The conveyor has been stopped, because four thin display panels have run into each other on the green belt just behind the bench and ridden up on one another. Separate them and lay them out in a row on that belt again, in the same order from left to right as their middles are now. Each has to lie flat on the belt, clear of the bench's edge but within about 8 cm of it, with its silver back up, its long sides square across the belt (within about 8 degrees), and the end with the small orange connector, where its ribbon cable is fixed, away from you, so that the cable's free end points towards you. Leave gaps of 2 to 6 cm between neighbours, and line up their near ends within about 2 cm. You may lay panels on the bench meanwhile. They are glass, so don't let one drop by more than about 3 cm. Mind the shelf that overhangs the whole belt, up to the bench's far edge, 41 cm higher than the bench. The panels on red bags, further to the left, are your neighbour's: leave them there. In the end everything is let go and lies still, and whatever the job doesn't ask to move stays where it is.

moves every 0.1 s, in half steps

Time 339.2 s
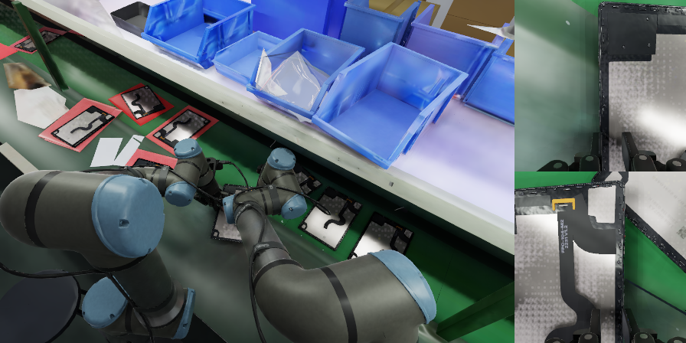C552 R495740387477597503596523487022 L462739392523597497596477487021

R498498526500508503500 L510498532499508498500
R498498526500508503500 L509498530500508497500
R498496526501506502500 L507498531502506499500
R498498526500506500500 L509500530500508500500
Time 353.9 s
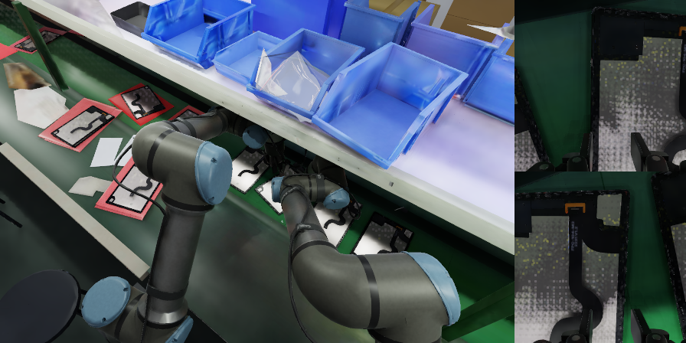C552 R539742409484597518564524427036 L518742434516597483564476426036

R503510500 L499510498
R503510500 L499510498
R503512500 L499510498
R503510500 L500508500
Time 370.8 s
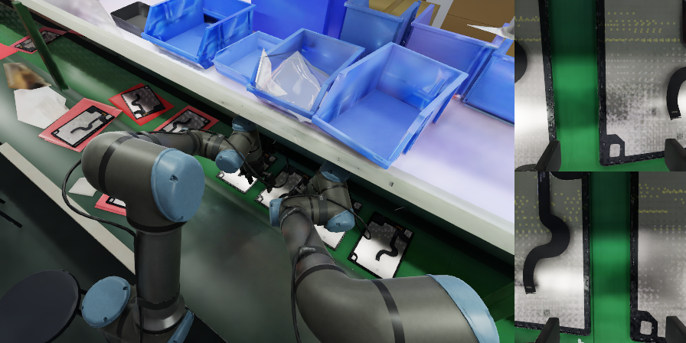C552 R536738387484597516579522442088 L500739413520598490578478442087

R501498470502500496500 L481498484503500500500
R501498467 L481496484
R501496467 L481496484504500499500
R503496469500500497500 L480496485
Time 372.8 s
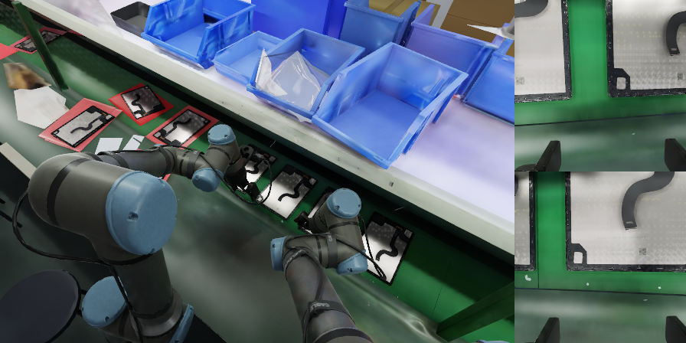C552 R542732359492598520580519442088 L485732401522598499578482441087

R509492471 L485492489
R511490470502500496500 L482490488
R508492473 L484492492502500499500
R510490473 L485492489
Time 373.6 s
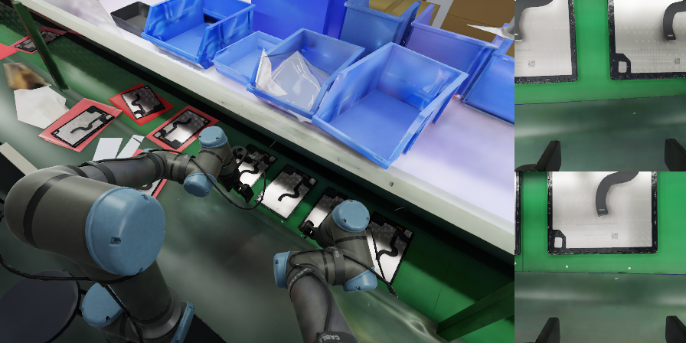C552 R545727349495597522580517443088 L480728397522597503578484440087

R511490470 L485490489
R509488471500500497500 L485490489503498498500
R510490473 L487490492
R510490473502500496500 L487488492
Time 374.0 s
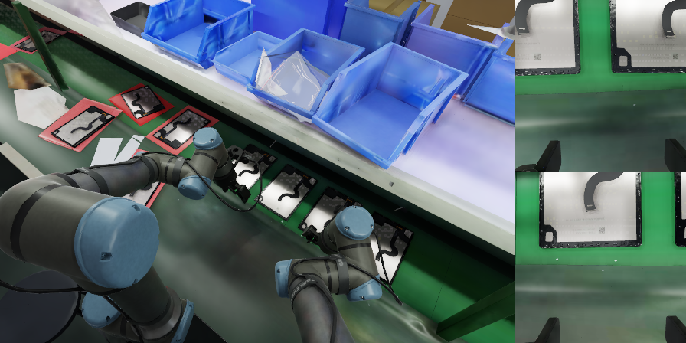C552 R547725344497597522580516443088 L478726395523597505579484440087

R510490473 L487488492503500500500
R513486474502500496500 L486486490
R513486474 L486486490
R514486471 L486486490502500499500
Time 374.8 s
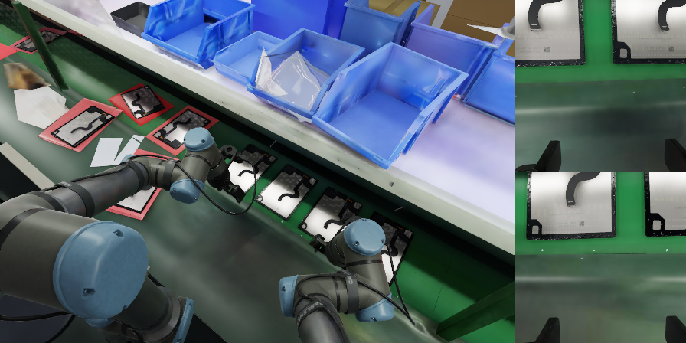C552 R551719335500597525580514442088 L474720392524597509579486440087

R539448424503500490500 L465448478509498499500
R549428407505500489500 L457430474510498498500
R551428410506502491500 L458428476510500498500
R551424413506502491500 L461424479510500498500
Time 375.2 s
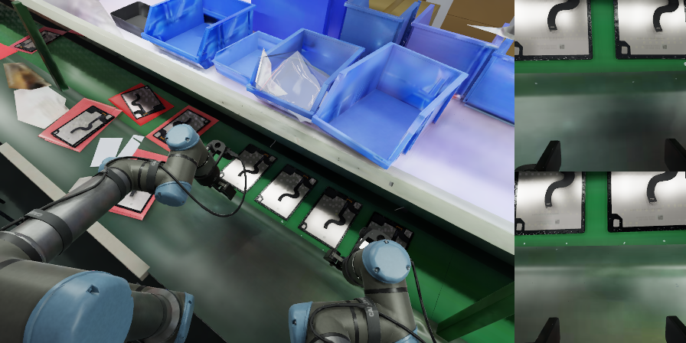C552 R558708321505596527581512443088 L467709389525596515579489440087

R552422414505502489500 L463422479510498498500
R553418419503500490500 L466418483509498499500
R552418421503500490500 L468414486510498498500
R553414426504502492500 L468412489510500498500
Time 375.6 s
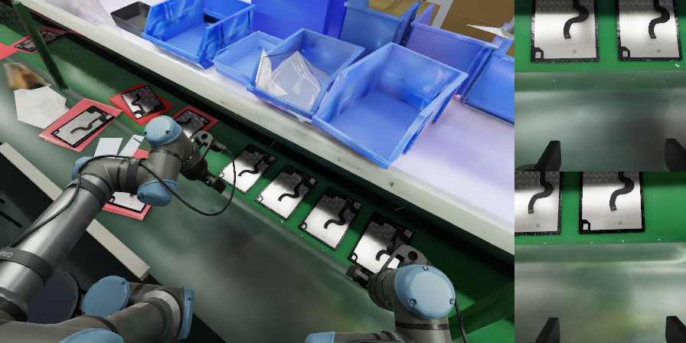C552 R569691304512595530581508442088 L460692385526594522579492440087

R553410429506502491500 L468412489510498498500
R553408433506502491500 L471408491509500499500
R553406433505500489500 L474406491509498499500
R553406436503502490500 L475404493509500496500
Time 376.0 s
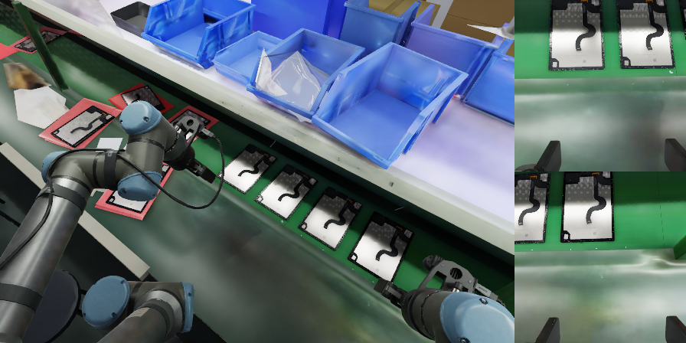C552 R579674292517593533581506442088 L455675383527592528580495440087

R554404438504502492500 L475406496509498496500
R555402442504502492500 L476404497509500499500
R554402445504500492500 L479402498509498499500
R554400448504500492500 L480398499509498499500
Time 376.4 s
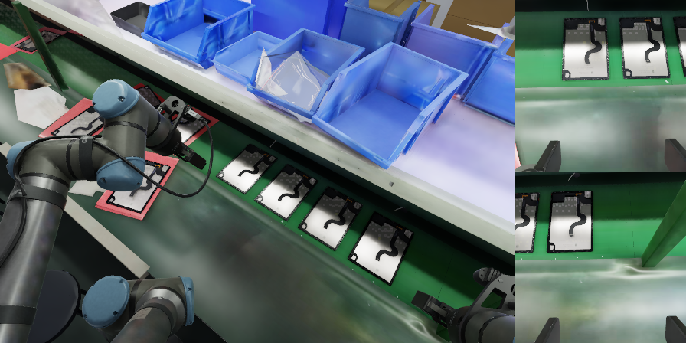C552 R587658282522591536581503441088 L452659382528590533580498440087

R555400449504500492500 L482398503508498497500
R536436467503500493500 L488436504
R515474487 L495476503
R501504502 L498504501
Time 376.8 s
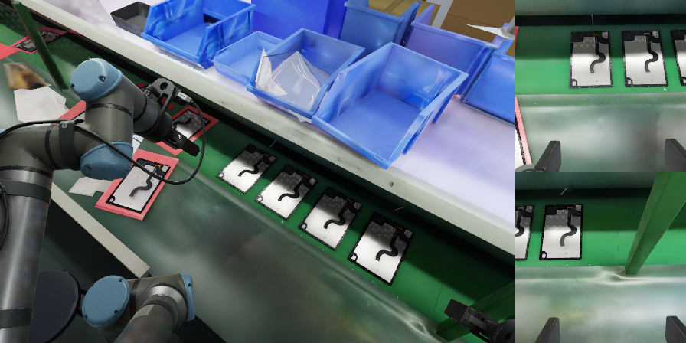C552 R594645276526589537581501441088 L450646382529588537580499440087

hold
hold
hold
hold
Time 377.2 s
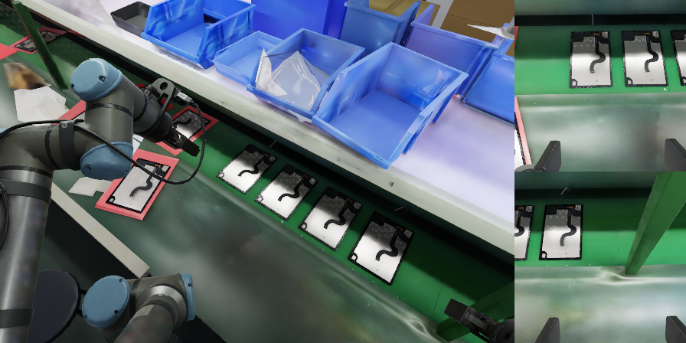C552 R594645276525589537581501441088 L449646382529589537580499440087

hold
hold
hold
hold
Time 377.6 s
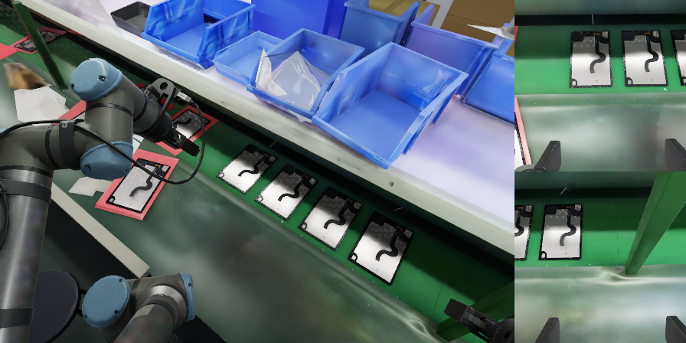C552 R594645276526589537581501441088 L449646382529589537580499440087

hold
hold
hold
hold
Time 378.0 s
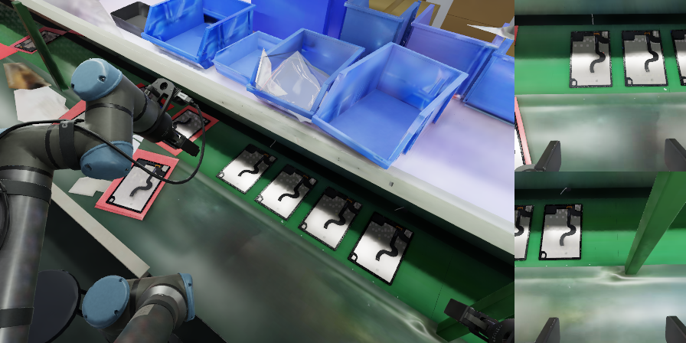C552 R594645276526589537581501441088 L449646382529589536580499440087

done
